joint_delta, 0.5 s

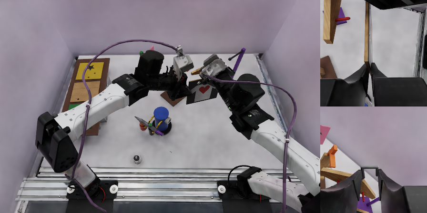R joints 28 61 48 21 5 -42, 360 -155 356, 91 39 14, 21 -73 65, 28. L joints -43 94 84 -15 31 5, 294 -83 270, 22 -91 -35, -95 -28 13, 5. Camera -133 7 827, 54 2 -84, 1 -100 -3

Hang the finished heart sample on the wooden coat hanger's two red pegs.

R500500500500500500472 L503569591461508500495
